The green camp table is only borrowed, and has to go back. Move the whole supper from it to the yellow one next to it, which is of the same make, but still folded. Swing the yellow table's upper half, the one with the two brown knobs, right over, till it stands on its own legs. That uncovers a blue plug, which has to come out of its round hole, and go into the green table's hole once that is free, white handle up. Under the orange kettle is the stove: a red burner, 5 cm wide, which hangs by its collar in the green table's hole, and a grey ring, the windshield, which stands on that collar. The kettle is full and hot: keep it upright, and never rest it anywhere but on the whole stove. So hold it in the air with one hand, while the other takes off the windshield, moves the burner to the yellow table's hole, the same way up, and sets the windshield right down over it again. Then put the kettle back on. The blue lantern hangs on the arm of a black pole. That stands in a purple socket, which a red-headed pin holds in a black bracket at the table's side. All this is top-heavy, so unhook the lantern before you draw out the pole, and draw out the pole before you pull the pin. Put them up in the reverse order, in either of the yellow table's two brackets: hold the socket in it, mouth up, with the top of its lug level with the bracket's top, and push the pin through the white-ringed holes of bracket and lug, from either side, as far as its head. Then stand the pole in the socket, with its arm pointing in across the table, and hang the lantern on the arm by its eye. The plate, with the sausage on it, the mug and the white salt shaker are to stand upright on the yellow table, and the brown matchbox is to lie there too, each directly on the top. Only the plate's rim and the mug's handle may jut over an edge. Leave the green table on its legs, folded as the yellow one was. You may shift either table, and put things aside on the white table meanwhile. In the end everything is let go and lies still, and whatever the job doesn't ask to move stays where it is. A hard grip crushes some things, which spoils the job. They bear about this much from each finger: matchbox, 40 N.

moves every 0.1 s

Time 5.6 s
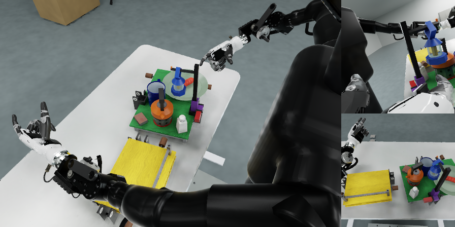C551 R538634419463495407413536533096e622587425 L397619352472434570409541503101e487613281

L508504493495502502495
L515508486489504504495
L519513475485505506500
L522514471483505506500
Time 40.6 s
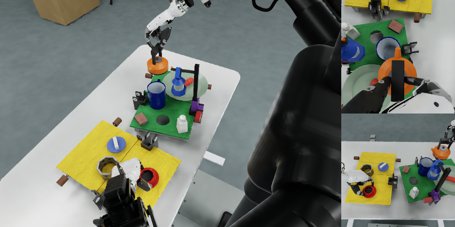C551 R484620422483591462409500542018e582568425 L478666322544587522456499590051e489583237

L500506500
L500506500
L500506500
L500504500
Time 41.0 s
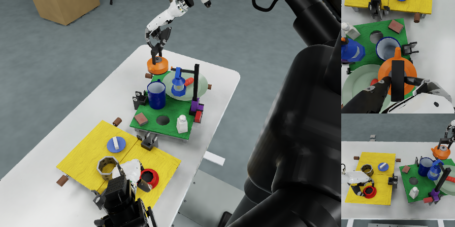C551 R484620422483591462409500542018e582568425 L478668322544587522456499590051e488584238

L501502500
hold
hold
L500501500500500500522
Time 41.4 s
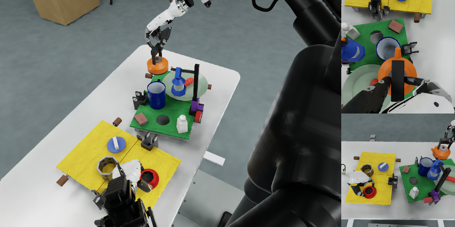C551 R484620422483591462409500542018e582568425 L478669322544587522456499590051e488584238

L500501500500500500522
L500501499500500499517
L500501499499500499505
hold
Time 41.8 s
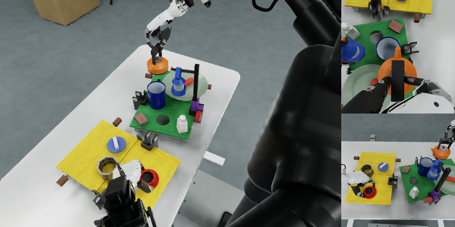C551 R484620422483591462409500542018e582568425 L478669322545587522457500590062e488584238

hold
hold
L500489500
L500478500
L488472503501497501500
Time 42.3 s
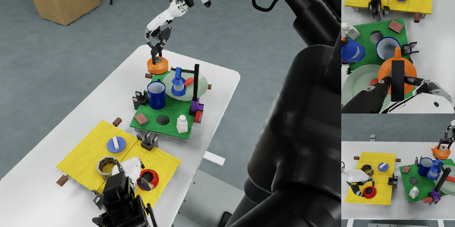C551 R484620422483591462409500542018e582568425 L478664322545586522456501590062e489582237

L477473505501494501500
L478482505501495501507
L483491504500497501507
L491496502500498500518
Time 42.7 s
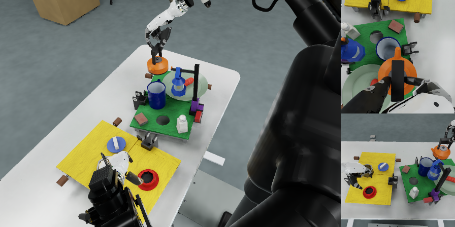C551 R484620422483591462409500542018e582568425 L470658323543587525450500587070e489580237

L495497503500499500516
L481495506500495500508
L465491510500491501500
L454492512500489501500
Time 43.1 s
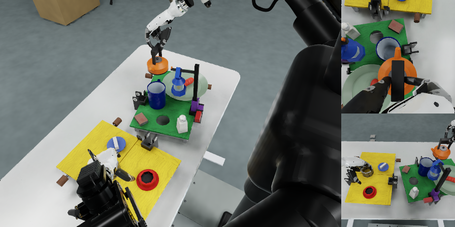C551 R484620422483591462409500542018e582568425 L460656326541587529442500582079e487580240

L452495514500489500500
L464498511500492500500
L478499508501495501500
L491500504
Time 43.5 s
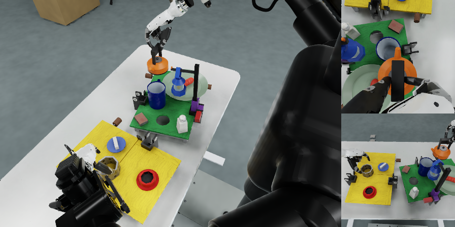C551 R484620422483591462409500542018e582568425 L447655329537587533434500575079e484582246

L497499502
hold
hold
L500509501500497499500
L500518501500495499500
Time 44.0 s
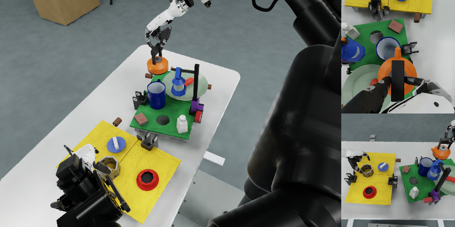C551 R484620422483591462409500542018e582568425 L446657330536587535431499573079e484583247

L501522500499497500500
L502522499
L501513499500500499460
L501505499500500499460
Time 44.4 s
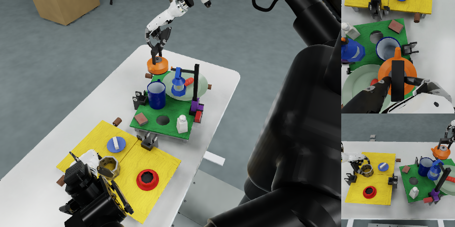C551 R484620422483591462409500542018e582568425 L447663330536587535430500572063e483586248

L500501500500500500460
L501501500500500500460
L501501500500500500460
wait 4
L501489499
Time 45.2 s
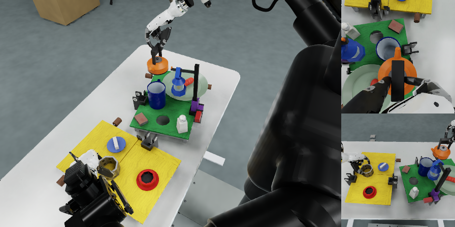C551 R484620422483591462409500542018e582568425 L447663330536587535430500572063e484586247

L502477499
L520472494504509503490
L540474487508518506490
L555482479509523506490
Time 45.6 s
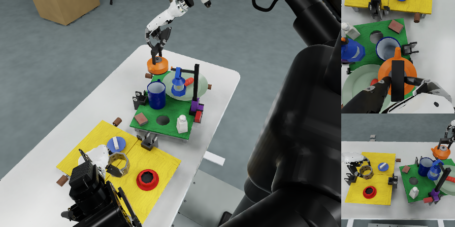C551 R484620422483591462409500542018e582568425 L459654327538586534445491583063e488581239

L560487475510525507490
L552494478508521505490
L541500481506516504490
L522509489503508502490
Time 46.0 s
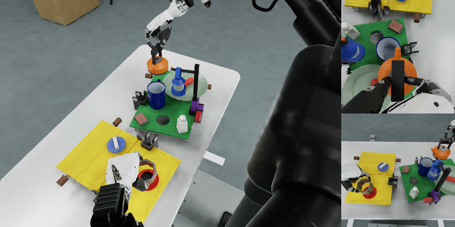C551 R484620422483591462409500542018e582568425 L478652319540586532472478593063e494578230

L508518495
L501512499
L501504500
hold
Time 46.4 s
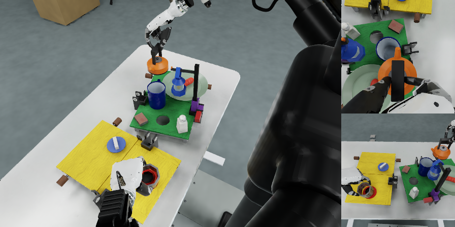C551 R484620422483591462409500542018e582568425 L479656318541585532472478594063e494579230

hold
L499502500501501501490
L498505501
L500505500
L500504501
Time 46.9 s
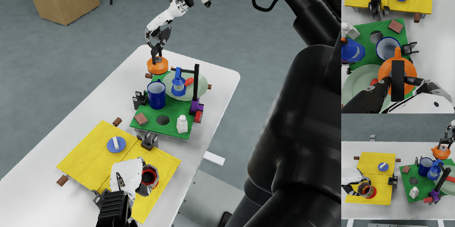C551 R484620422483591462409500542018e582568425 L479657318540586533473477594063e493580231

L499504503
L498503505
L498501506
L498500504
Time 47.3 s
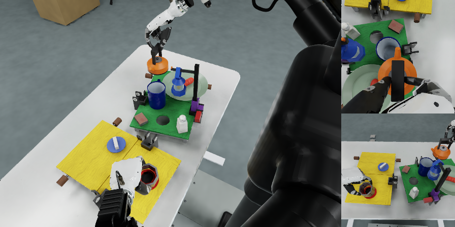C551 R484620422483591462409500542018e582568425 L478658320541585532473477594063e492581232

L498501503497497499490
L498503503494494497490
L500502504493494496490
L500501504493494497490
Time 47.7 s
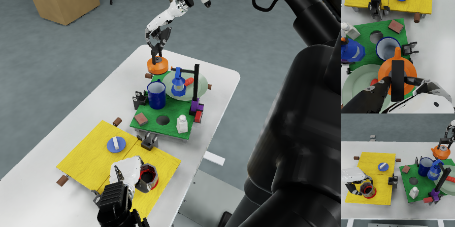C551 R484620422483591462409500542018e582568425 L478660321542586528464487593063e491581234

L499501504492494497490
L499500504492494496490
L500501503494495497490
L500502503496497499490
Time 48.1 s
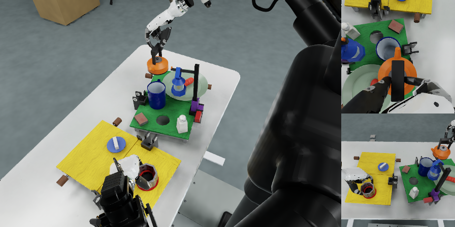C551 R484620422483591462409500542018e582568425 L477661321544587523456499590063e490580235

L500504502
L500504502
L500503500
hold
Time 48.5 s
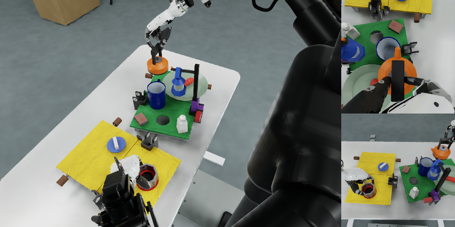C551 R484620422483591462409500542018e582568425 L477662322544587522456500590063e489581236

hold
hold
R499500488500498500490 L500500500500500500523
R498501476500495500490 L500500500500500500523
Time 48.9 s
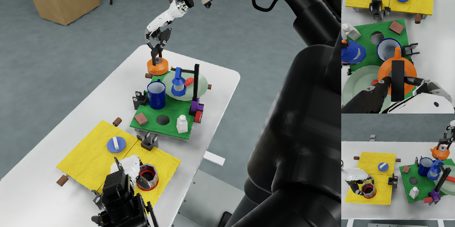C551 R484620419483591462409500541018e581568425 L477662322544587522456500590068e489580236

R496502460500492500490 L500488500500500500518
R496503450500490500490 L500476500500500500505
R496503444500489500490 L487475511500501502500
R496503446500489500490 L476480520499502503500
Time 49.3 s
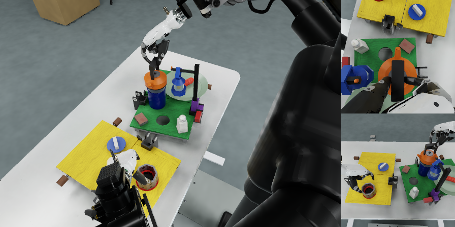C551 R482621400489591460404500528018e577568423 L474655324543588521456500590075e489578236

R496503446500489500490 L479489519500502503496
R497503445500489500490e481492489 L487495514500502502500
R497504444500489500490e479490486 L492499509500502501491
R496501444500488500490 L492499508500502501491
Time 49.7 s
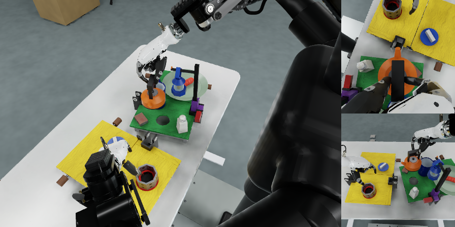C551 R481622378495591458401501514018e570566419 L469654329542589519459500591071e486579243

R497503445501488500490 L477502521499503503500
R497505445501489500490 L462504534498504506500
R497506444500489500490 L458505540498505506500
R497507444500489500490e475493475 L459507541498506505500
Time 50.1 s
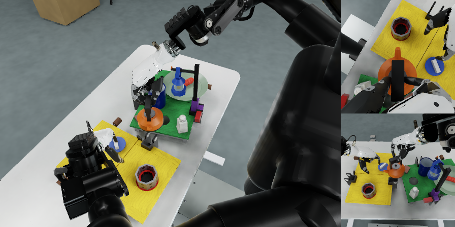C551 R479625357501591458400501499018e560566412 L453656341536592515464499593069e481583257

R497507446500489500490e475491472 L470507530498504504500
R496504444500489501490 L482505521499503503500
R497507445500489500490 L492502510
R498509446500489499490 L498500504
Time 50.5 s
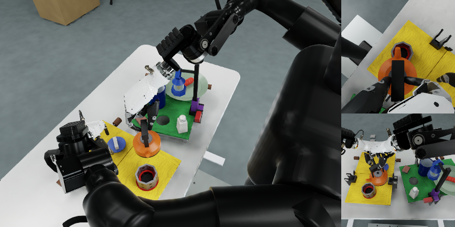C551 R478627336507591459401500484018e551565401 L446658348533593512467499594069e479586269

R498512451500490500490
R499516456500491500490e482504469
R501523474500495499490e488506480
R500525489
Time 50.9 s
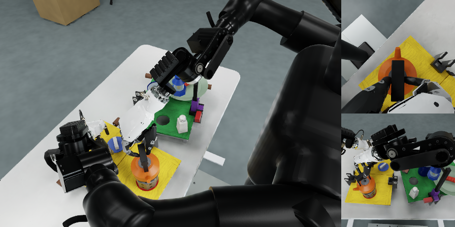C551 R477634322511591460403500475018e544567391 L446658348533593512467499594069e479586269

R500520497
R501514498
R500507499500500500525
R500504500500500500525
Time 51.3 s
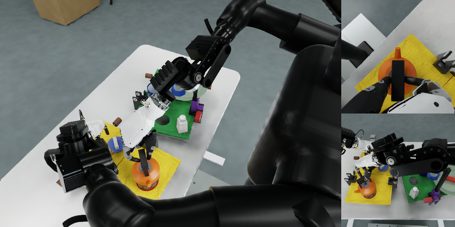C551 R477638322511591460403501475024e543570391 L446658348533593512467499594068e479586269

R500501500500500500514
R501502500
R501502500
R501502500
R501502500
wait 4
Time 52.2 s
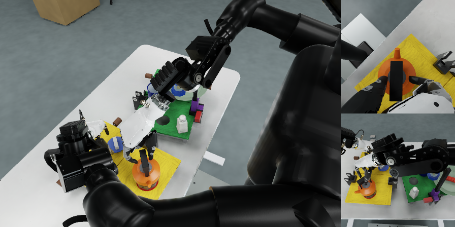C551 R477639321511591460403501475031e544570391 L446658348533593512467499594068e479586270

R500490500 L503502509
R500479500 L507504517
R502470512 L508513516
R506468524501502501500 L505520512
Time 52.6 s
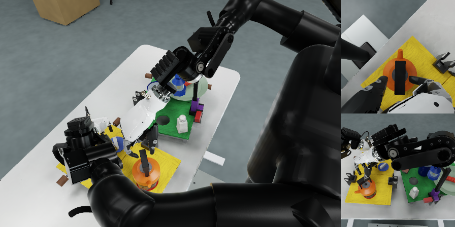C551 R479631324512591460403502475031e546566393 L448661353533594512467499595068e479588273

R507475533501503501500 L502521505
R508483537502503501500 L501519501
R506490527501502501509 L501511499499500500460
R503493516500501501509 L502504500499500499460
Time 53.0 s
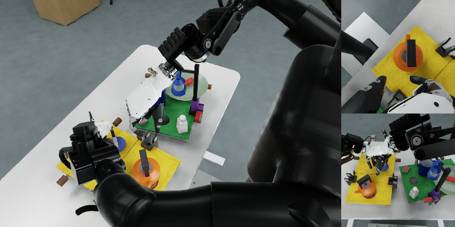C551 R482625335510591461403501478036e553561401 L449667354533594512467500595043e480591275

R505494518501501500506 L500500500500500500462
R507492526e516489513 L500500500500500500462
R512486544501504500500 L500501500500500500462
R516481558502505501500
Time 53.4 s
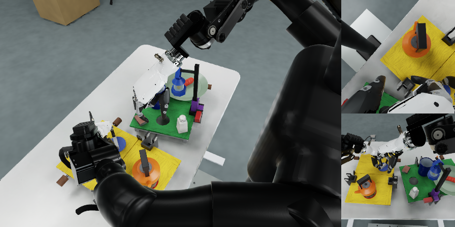C551 R486622348510592462402503480037e561558408 L449667354533594511467500595043e480591276

R517481567503506501500
R518481568502506501500
R520482567502505502500
R522483567502505502500
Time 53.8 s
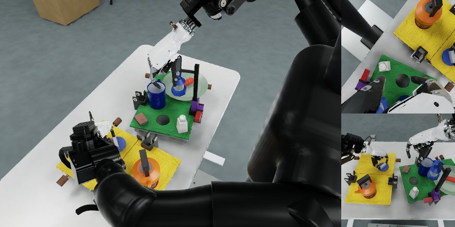C551 R495616375508594466401503486037e578555418 L449667354533594512467500595043e480591276

R524486565502505501500
R525488565503505501500
R527490565503505502500
R529491564502505502500
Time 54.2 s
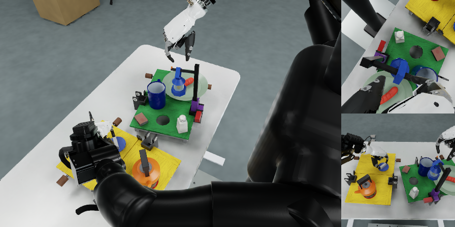C551 R506612400505595471401502490037e595557423 L449667354533594512467500595043e480591276

R531495564502504501500
R532497563502504502500
R529499556501504502500
R525500550501503502500
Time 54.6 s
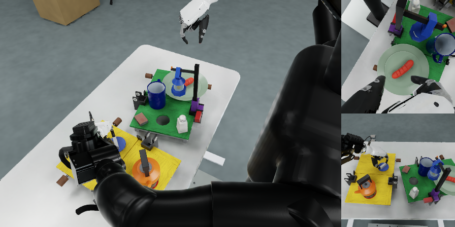C551 R518612424503597474400501493037e608559424 L449667354533594512467500595043e480591276

R517501534
R511501522501502501500
R505500510
R501500504
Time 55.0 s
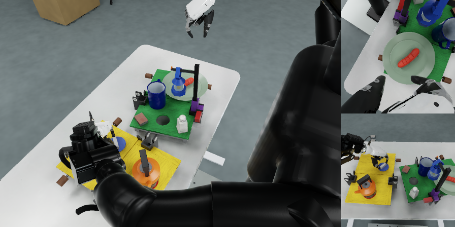C551 R522612432502597475400500495038e611560424 L449667354533594512467500595043e480591275

R500500500
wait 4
L501490500
L501479500
L512471511502494499490
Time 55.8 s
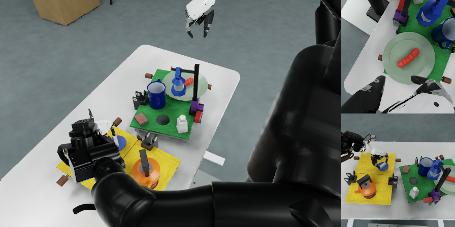C551 R522612432501597475400500495038e611560424 L450662354534593512465501594043e479589274

L523469522503488498490
L541475531503485496490
L548482535504482495490
L556492538504483495490
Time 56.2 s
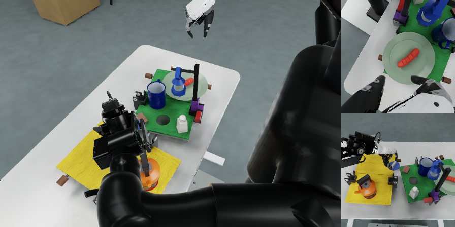C551 R522612432501597475400500495038e611560424 L465654367534591525442499581043e479587274

L557499539503484495490
L555505536503486494490
L550509534503488495490
L540514525503491496490e510471546
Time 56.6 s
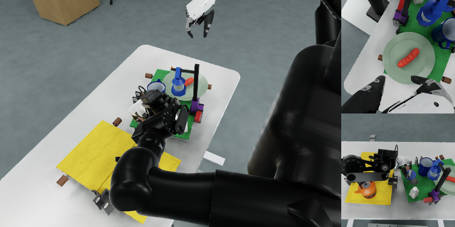C551 R522612432501597475400500495038e611560424 L485659380535586536425503566043e482590287

L526511520502494500490
L513511512
L506514506
L501509502e504495508
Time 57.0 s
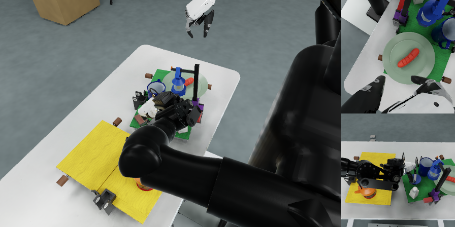C551 R522612432501597475400500495038e611560424 L490664383533586538422502562043e485587296

L501503501e503491506
L499495503
L500496502
L500498501
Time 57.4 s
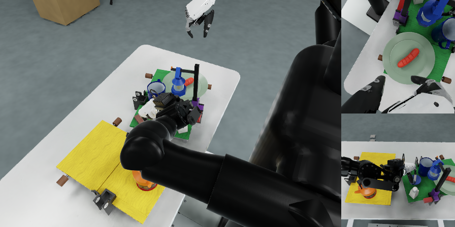C551 R522612432501597475400500495038e611560424 L490664384533586539422502563043e485585298

L500498501
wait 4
L500502500
L500505500
L500505499
L499504498e503489507
L497504497e504486507
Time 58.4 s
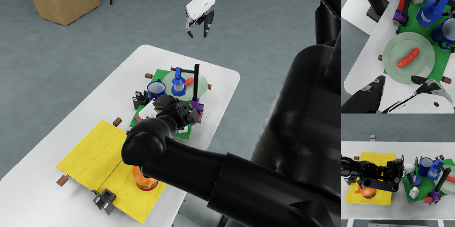C551 R522612432501597475400500495038e611560424 L490666383534586539422502562043e486584299

L496500500
L497500499500502502490
L497501498499503502490
L498502499497506504490e506489509
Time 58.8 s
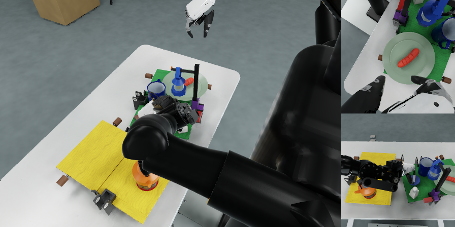C551 R522612432501597475400500495038e611560424 L489667383533587537424501565043e487581300

L498503500495508506490e508486513
L500502502494509507490
L501503502495510506490
L501504501496509505490
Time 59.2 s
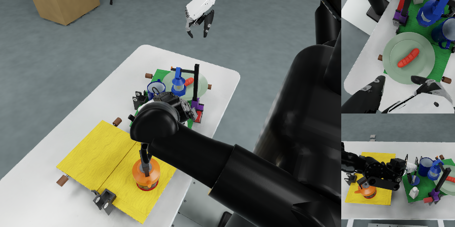C551 R522612432501597475400500495038e611560424 L489668383529592527433500575043e489577304

L501504501496507505490
L501502501497504503490
hold
hold
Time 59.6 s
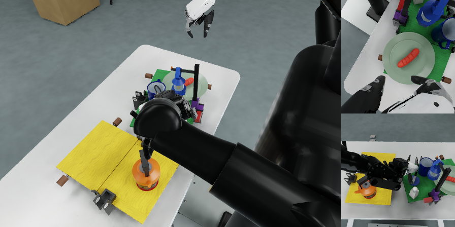C551 R522612432501597475400500495038e611560424 L489668383527594522437500578043e490577305

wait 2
L501501500500500500523
L501501500500500500523
L500500500500500500518
L499500500500499500505
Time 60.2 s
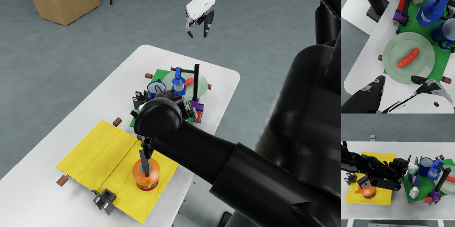C551 R522612432501597475400500495038e611560424 L489668383527594522437500578054e490577305

hold
hold
hold
L500489500
L500477500
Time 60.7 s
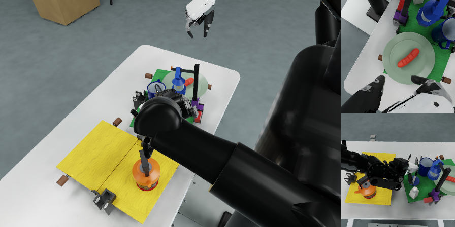C551 R522612432501597475400500495038e611560424 L490666383528594522437500577054e490575305

L497465500500499502500
L495460499499498504500
L497469501499498503496
L498481502e509480503
